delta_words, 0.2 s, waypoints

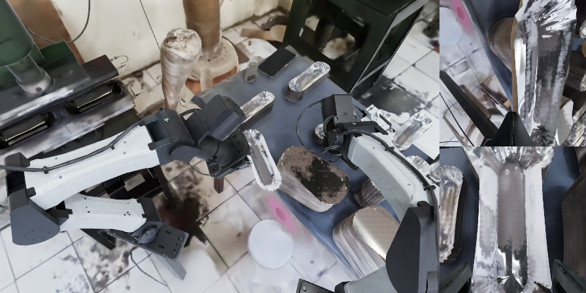R 361 641 396, 59 72 37, 53 0 -85, 63. L 63 579 317, 61 77 18, 74 -64 22, 0. Camera 790, 0 85 53, 100 0 0

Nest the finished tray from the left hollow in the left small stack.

R left 5 down 11 away 23 tipnear 1 close 13 L left 1 down 2 tipaway 0 close 1
